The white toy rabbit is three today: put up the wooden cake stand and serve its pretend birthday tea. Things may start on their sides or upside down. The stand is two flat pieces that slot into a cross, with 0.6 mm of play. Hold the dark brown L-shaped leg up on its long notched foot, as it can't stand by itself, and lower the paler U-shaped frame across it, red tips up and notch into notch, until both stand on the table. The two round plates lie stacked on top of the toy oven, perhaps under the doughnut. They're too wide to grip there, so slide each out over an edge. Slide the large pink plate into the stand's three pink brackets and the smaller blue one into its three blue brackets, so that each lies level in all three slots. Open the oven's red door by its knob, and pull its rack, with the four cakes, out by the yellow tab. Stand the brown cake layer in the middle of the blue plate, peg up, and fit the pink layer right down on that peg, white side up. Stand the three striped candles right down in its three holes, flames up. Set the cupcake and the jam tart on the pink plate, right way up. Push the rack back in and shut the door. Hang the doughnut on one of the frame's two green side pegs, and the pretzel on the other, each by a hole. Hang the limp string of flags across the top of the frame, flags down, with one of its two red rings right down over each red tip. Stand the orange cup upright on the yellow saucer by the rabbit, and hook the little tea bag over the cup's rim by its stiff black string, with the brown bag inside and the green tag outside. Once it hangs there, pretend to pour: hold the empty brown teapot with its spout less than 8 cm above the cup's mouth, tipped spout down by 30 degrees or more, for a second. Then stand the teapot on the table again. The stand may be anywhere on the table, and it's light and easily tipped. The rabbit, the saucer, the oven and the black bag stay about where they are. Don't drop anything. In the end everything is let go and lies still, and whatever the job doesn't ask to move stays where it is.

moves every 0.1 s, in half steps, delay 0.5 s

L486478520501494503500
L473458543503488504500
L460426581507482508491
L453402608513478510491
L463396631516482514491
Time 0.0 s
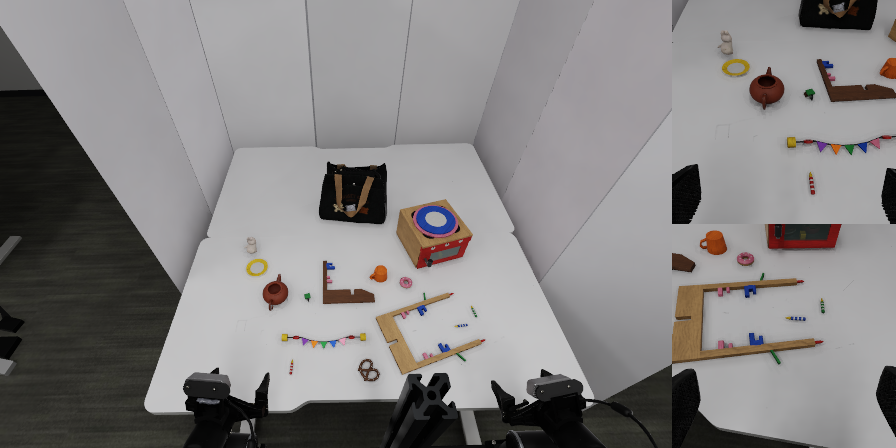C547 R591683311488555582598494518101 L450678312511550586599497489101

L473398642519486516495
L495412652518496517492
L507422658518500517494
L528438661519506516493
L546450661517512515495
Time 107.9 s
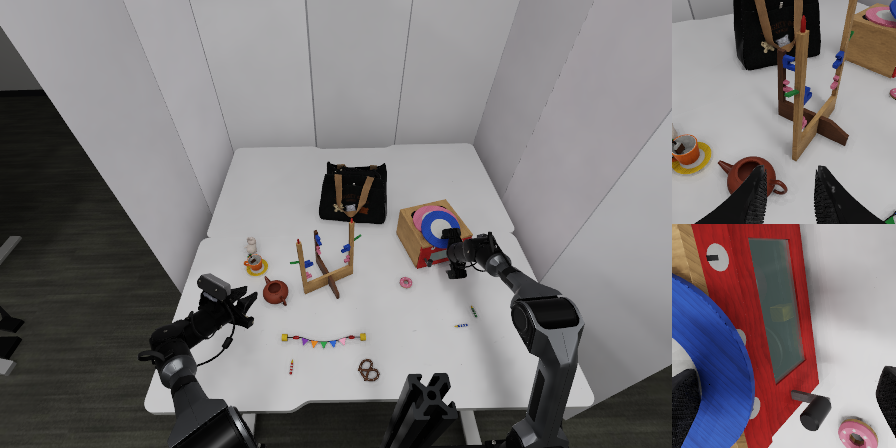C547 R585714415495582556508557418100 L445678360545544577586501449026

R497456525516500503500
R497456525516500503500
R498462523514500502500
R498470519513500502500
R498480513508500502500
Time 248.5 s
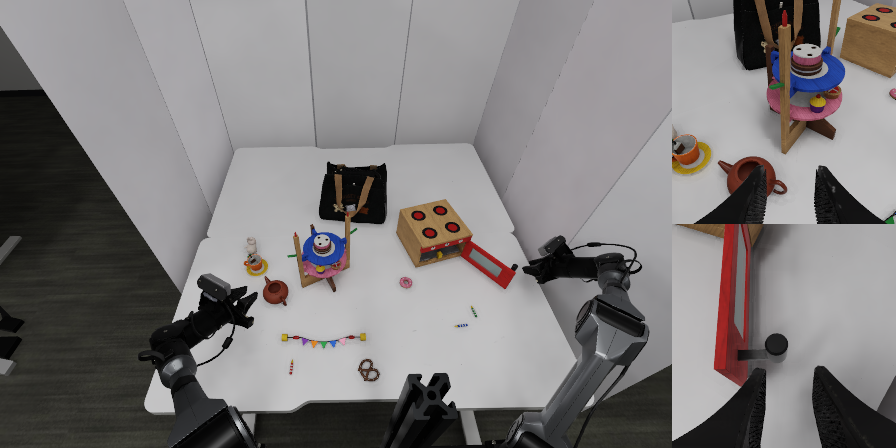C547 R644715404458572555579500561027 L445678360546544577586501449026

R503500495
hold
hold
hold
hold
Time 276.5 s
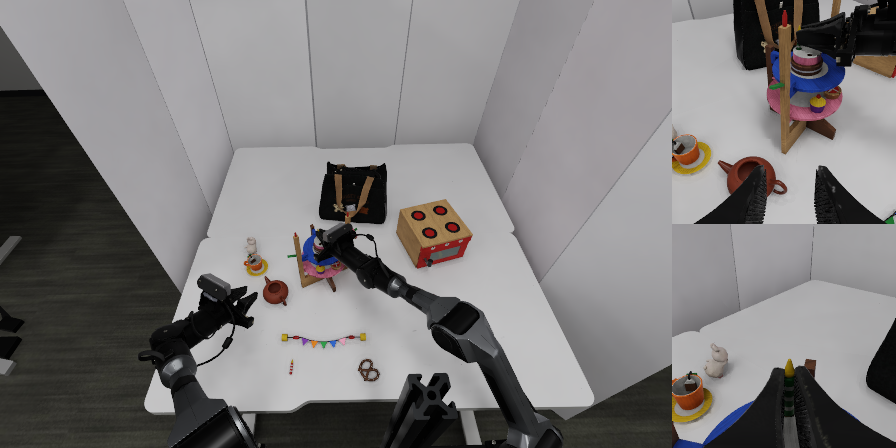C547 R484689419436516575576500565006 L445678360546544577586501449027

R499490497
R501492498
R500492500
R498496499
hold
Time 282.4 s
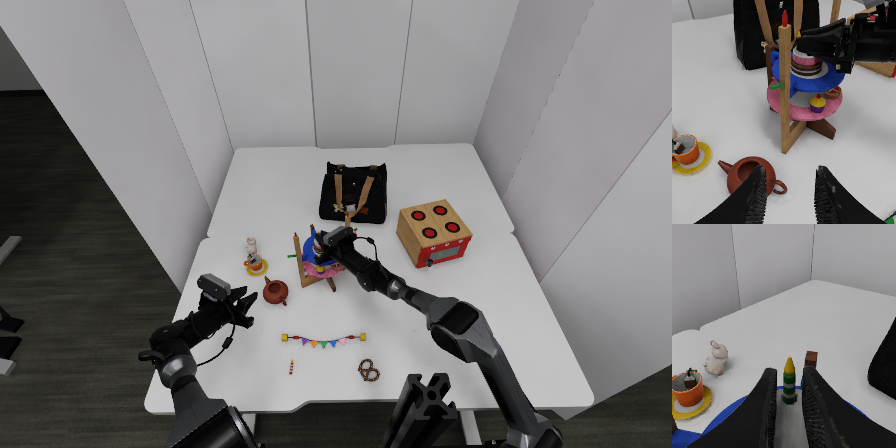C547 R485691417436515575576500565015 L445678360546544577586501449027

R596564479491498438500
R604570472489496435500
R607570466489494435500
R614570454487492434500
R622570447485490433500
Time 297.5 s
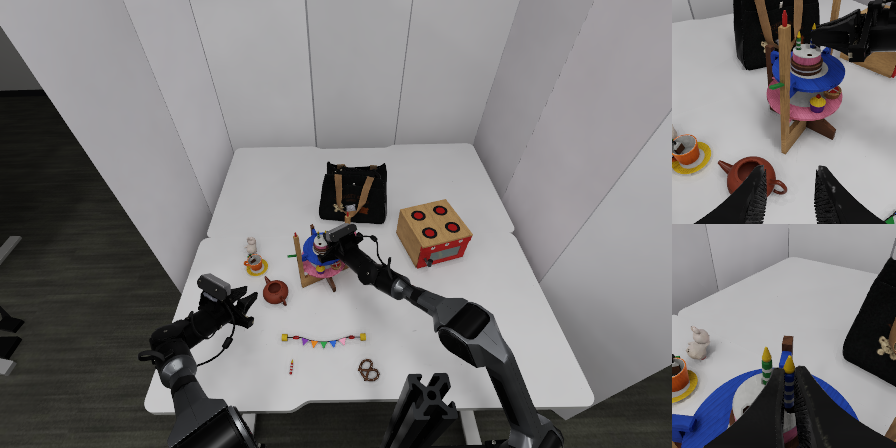C547 R490689416445525579582500557006 L445678360546544577586501449027

R499512497
R499510497
R497500496
R497488496
R497480496
R496472498
R496474498
R497474501
R497474501504500506495
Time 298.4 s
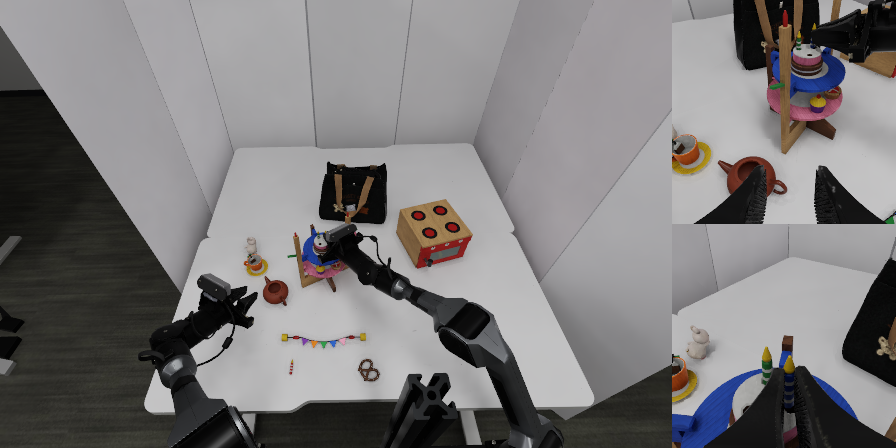C547 R490689416445526580582499557006 L445678360546544577586501449027

R497474501504500506495
R497476501504500506495
R498476504
R499476502
R499478502
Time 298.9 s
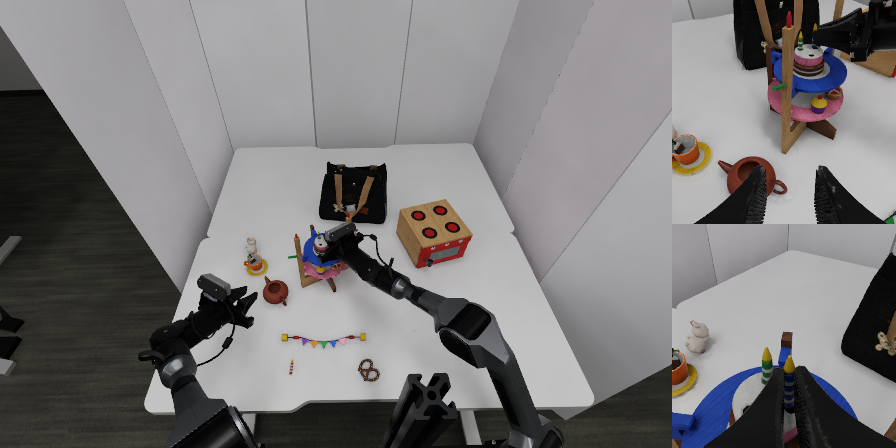C547 R490689416446528579582499557006 L445678360546544577586501449027

R497480501
R499480502
R499480502
R501482503
R503484504
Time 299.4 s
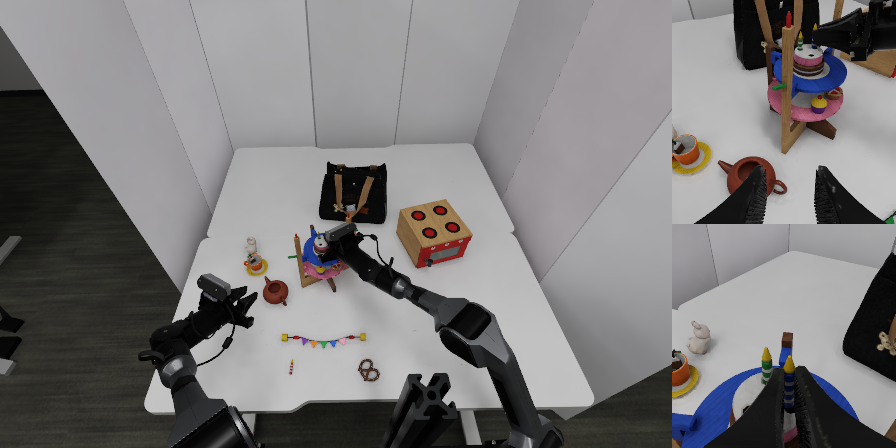C547 R490689416445528579582500557006 L445678360546544577586501449027

R503486504
R503486504
R503488504
R504492502
R504494502
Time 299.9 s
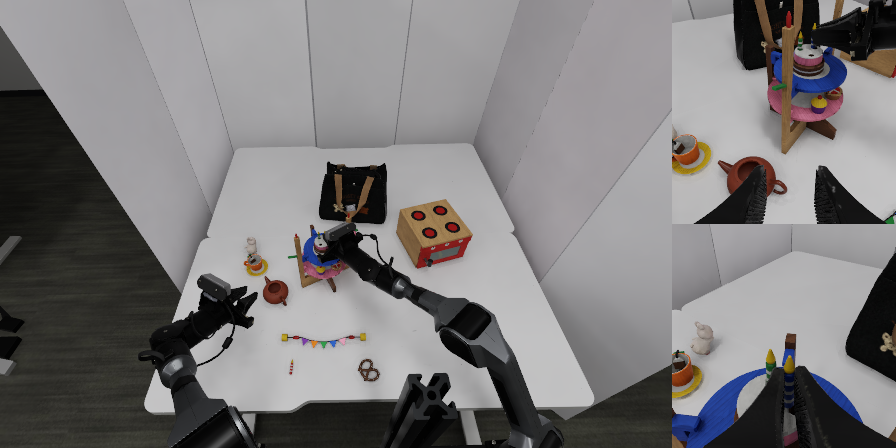C547 R489689415444528578581500558006 L445678360546544577586501449027

R504496502
hold
hold
hold
hold
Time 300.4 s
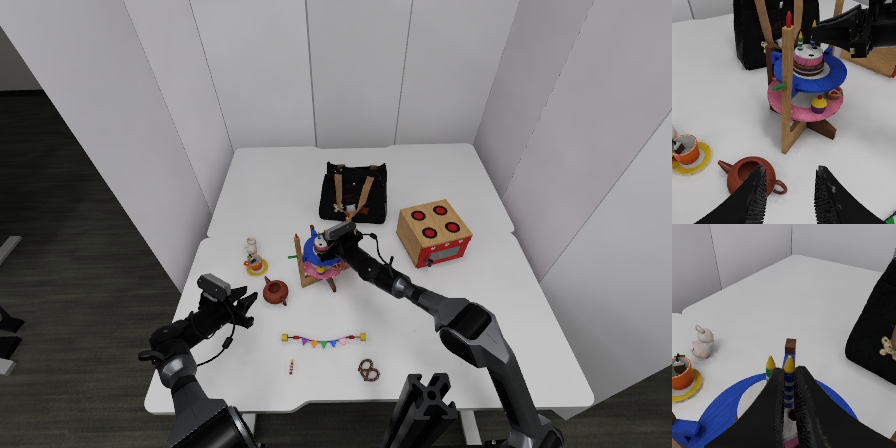C547 R489687416444527579582500558006 L445678360546544577586501449027

R506506501
R512510499
R510510498
R507508499
R505506503
R505504503
R505504503
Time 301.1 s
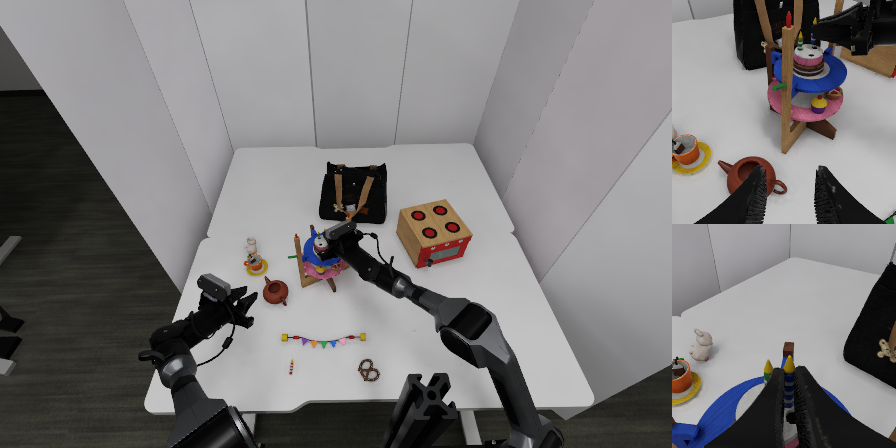C547 R489687416444526579582500558006 L445678360546544577586501449027

R505504503
R505504503
R504504502
hold
hold
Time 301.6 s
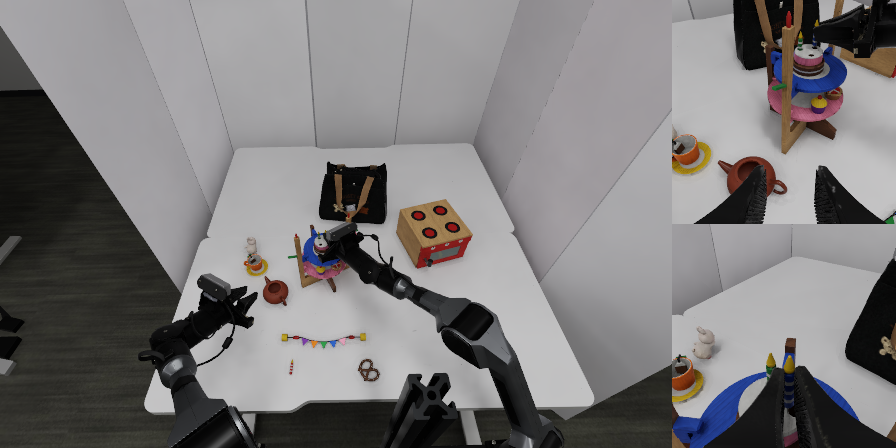C547 R490687415444526579581501558006 L445678360546544577586501449027

hold
R499500502
R498502504
R496502503
hold
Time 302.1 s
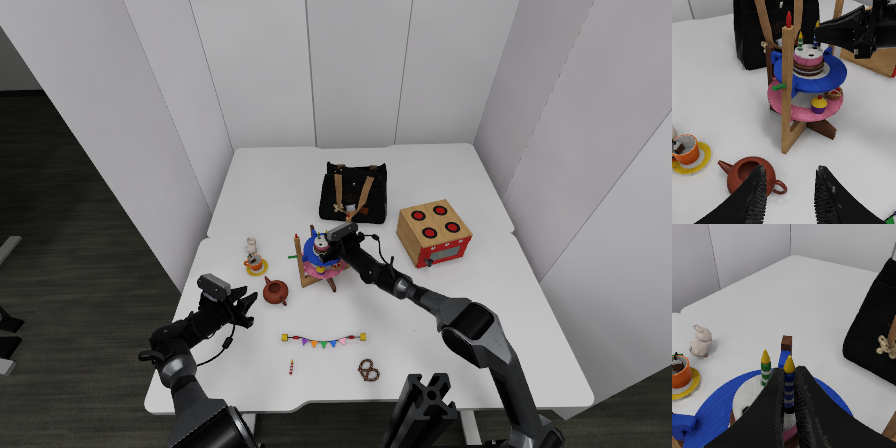C547 R490688415444526579582500558006 L445678360546544577586501449027

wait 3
R497504501
R497506501
R498506499
hold
hold
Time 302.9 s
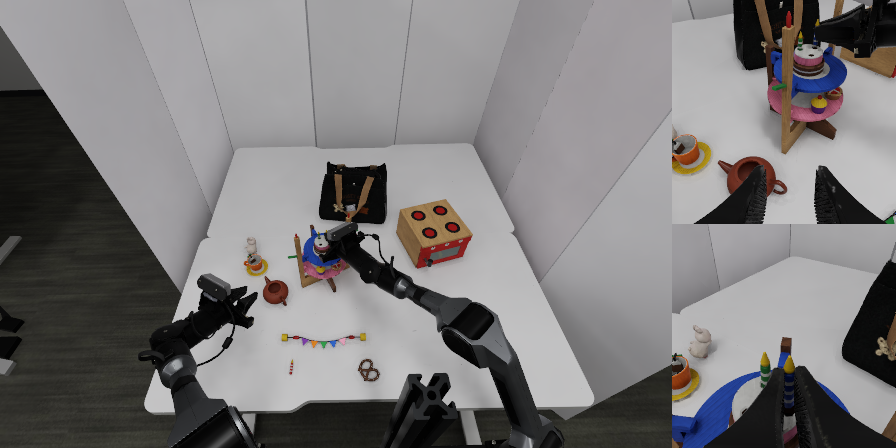C547 R490687415444526579582500558006 L445678360546544577586501449027

hold
R499508497
R497514496
R497520496
R499526497
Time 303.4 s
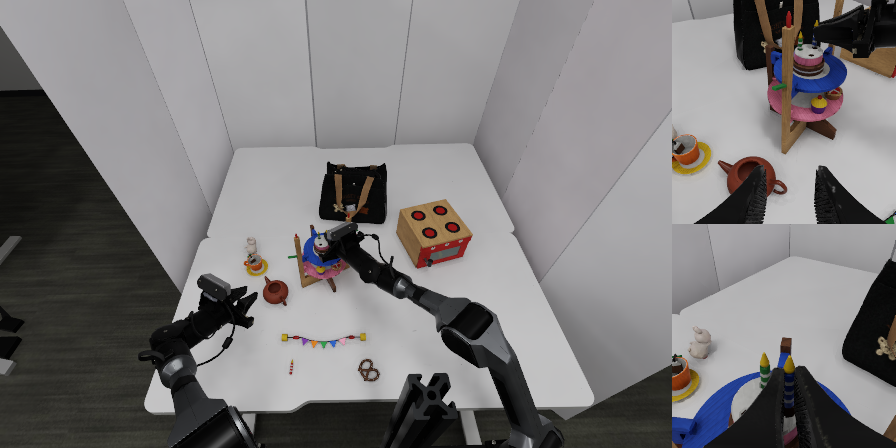C547 R490688416444526579582500558006 L445678360546544577586501449027

R501522498
R501514498
R499512497
R499512497
R500508496
R502508496
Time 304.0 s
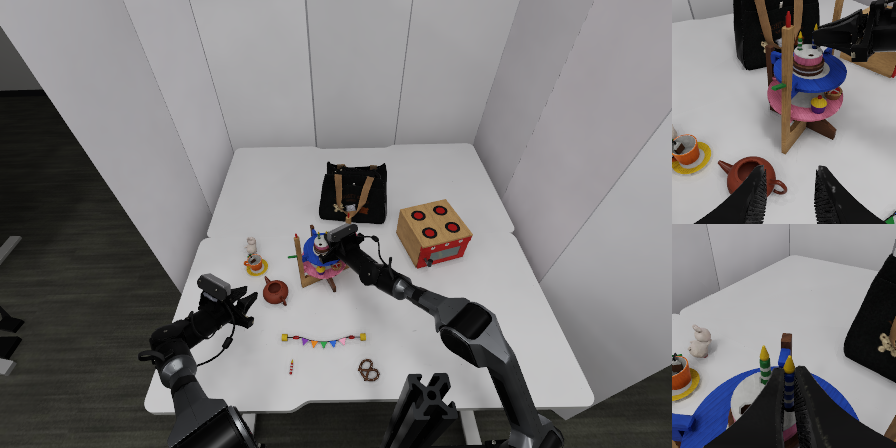C547 R490689416444526579582501557006 L445678360546544577586501449027

R501504498
hold
hold
hold
R500498500502500501514 L514516498486504493500
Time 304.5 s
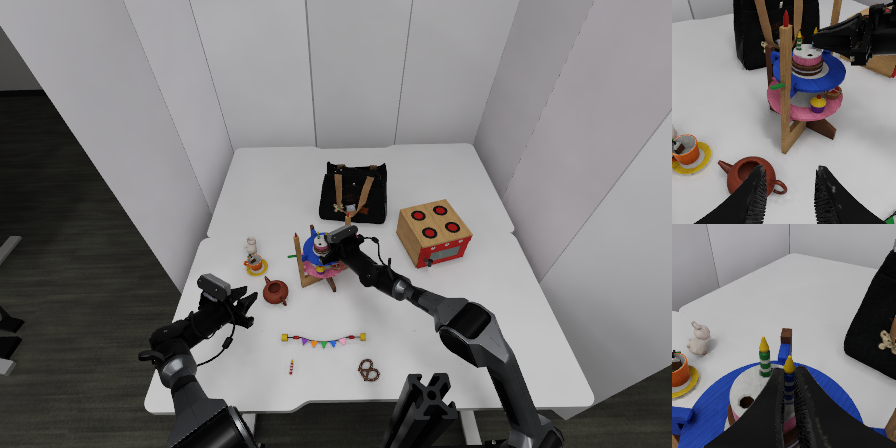C547 R490691416444526579582501557006 L445678360546544577586501449027

R498496499502500501509 L529532496471508486500
R498498499500500500505 L545554488450512479500
L554570479437512479500
R509486486 L557580469426510483500
R518472471 L553584463422510487500
R535464463498500499500 L546584460422506496500
